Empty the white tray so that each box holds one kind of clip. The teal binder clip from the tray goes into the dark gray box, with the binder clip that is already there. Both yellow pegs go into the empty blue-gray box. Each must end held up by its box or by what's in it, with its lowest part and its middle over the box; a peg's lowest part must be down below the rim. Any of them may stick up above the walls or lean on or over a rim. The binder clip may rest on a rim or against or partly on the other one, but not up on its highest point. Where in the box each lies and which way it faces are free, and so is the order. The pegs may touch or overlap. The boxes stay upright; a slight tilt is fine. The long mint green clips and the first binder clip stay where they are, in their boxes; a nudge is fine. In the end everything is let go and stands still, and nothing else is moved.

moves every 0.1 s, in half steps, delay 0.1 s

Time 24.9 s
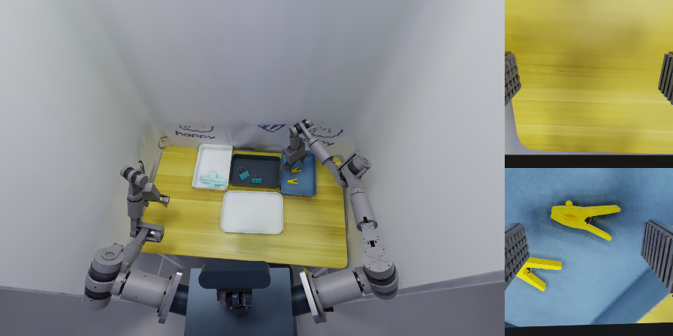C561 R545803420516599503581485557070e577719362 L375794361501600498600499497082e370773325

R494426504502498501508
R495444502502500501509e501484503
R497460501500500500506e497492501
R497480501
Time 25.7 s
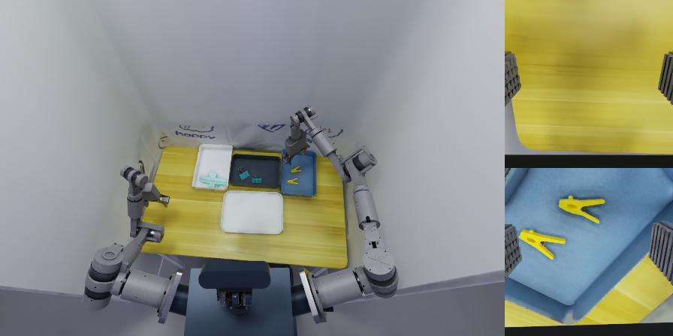C561 R543790421515599504581486558078e578714363 L375794361501600498600499497082e370773325

hold
hold
hold
hold
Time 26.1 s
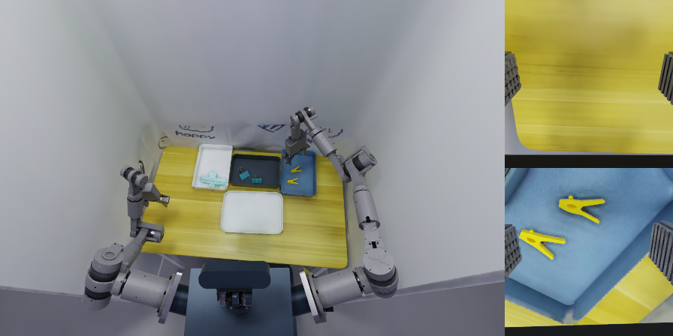C561 R543790421515599504581486558078e578714363 L375794361501600498600499497082e370773325

hold
hold
hold
hold
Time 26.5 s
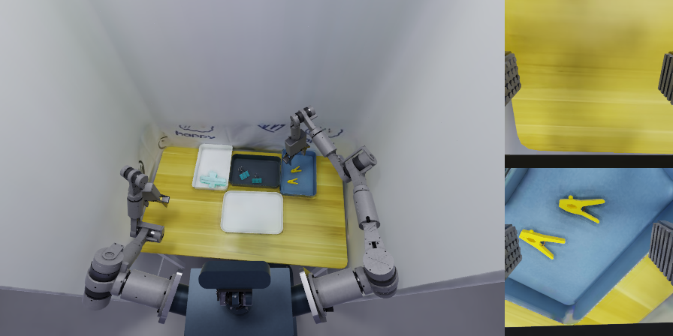C561 R543790421515599504581486558078e578714363 L375794361501600498600499497082e370773325

hold
hold
hold
hold
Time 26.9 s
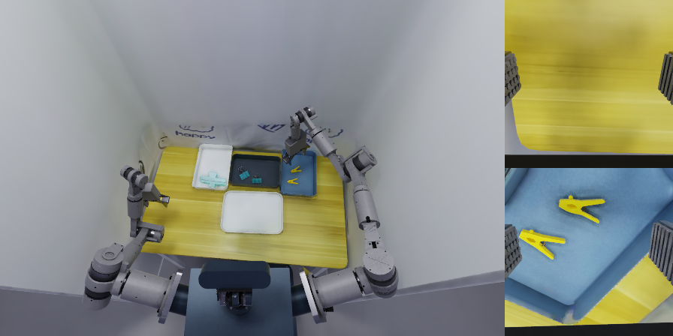C561 R543790421515599504581486558078e578714363 L375794361501600498600499497082e370773325

done
